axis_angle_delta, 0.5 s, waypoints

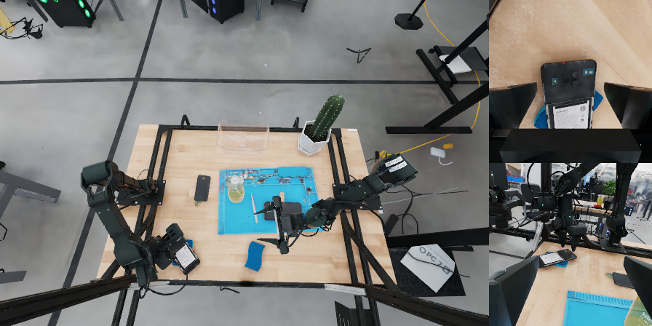R -165 -30 215, -12 99 -10, 99 13 11, 79. L -217 321 47, 19 -20 -96, 62 -74 27, 80. Camera -247 24 929, 41 0 -91, 2 -100 1

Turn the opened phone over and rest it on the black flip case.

right position: -0.2 0.1 0.9; rotation: 0.51 0.66 -0.55 8.8; gripper: 8.0
left position: 0.0 0.0 0.0
